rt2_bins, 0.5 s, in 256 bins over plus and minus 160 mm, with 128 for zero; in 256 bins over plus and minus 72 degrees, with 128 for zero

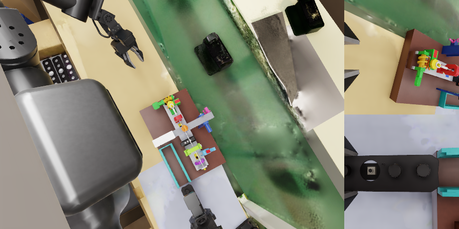R 169 -350 72, 0 -1 -100, 100 -2 0, 50. L 239 334 151, 17 -59 -79, -96 -27 0, 38. Camera 192 -67 973, 8 16 -98, 88 -48 0

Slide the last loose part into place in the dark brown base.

0 129 133 128 128 128 128 167 128 128 128 128 128 128 164
